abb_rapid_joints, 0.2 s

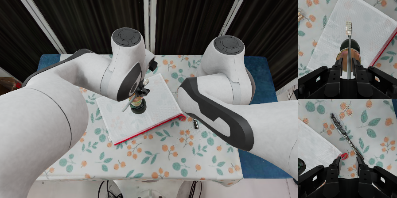R joints 14 3 -3 -135 0 137 -7, 495 -151 167, 0 -1 -100, -44 -90 1, 30. L joints 11 9 -29 -128 7 136 -31, 519 92 166, 1 1 -100, -58 -81 -1, 19. Camera 200 31 873, 38 1 -93, 2 -100 0
T_ROB_R: MoveAbsJ [13.9,2.7,-2.7,-134.7,0.0,137.2,-7.4], vmax, fine, tool0;
T_ROB_R: g_MoveTo 29.5;
T_ROB_L: MoveAbsJ [11.5,9.2,-28.8,-128.0,6.8,136.2,-31.2], vmax, fine, tool0;
T_ROB_L: g_MoveTo 19.4;

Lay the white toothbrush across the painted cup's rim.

T_ROB_R: g_MoveTo 29.6;
T_ROB_L: MoveAbsJ [13.6,0.8,-27.9,-127.8,0.9,128.6,-23.7], vmax, fine, tool0;
